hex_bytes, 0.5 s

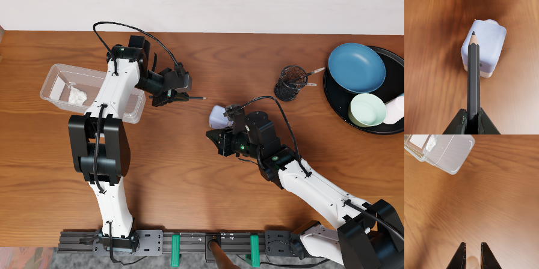R 33 755 263, -74 53 41, 67 62 40, 9. L -46 750 378, 74 67 -4, -6 0 -100, 7. Camera 895, 1 94 33, 100 -1 0

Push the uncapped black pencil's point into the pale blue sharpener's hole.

33D76D9BA6D95DC269FFF8037FD7FF800800800FFF
